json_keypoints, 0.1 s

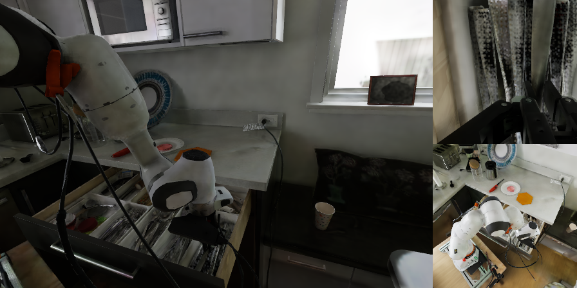R 464 -264 -126, 4 2 -100, -20 98 1, 17. Camera 75 -598 448, 75 53 -38, 56 -83 -6
{"arm": {"points": [459.3, -265.9, -6.6, 467.6, -281.9, -126.6, 460.3, -246.1, -126.3]}}

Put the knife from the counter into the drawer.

{"arm": {"points": [459.3, -268.7, -9.0, 467.4, -276.7, -128.9, 462.9, -256.8, -128.8]}}
